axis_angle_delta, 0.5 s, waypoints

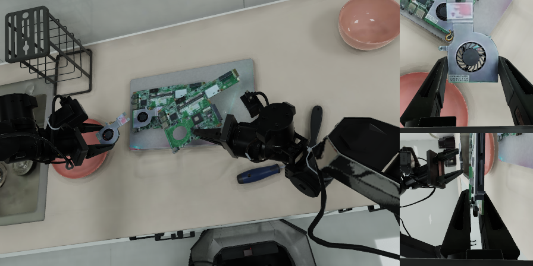R 367 33 131, 42 89 -17, -10 -15 -98, 5. L 410 257 127, 25 -57 -78, -89 -45 4, 51. Camera 143 -42 720, 36 12 -93, -15 -97 -18

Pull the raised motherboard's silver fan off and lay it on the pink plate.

right position: 0.0 0.0 0.0; gripper: 0.0
left position: 0.9 7.7 -3.0; rotation: 0.35 0.04 0.94 6.4; gripper: 0.9
